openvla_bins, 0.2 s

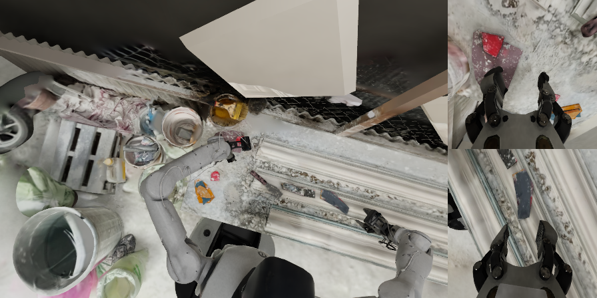R 655 321 1285, -51 -29 81, 64 -75 15, 58. L 44 20 1394, 31 8 95, 20 97 -15, 66. Camera 1438, 0 -15 -99

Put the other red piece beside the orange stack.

128 128 128 128 128 128 126 150 98 133 129 130 141 137
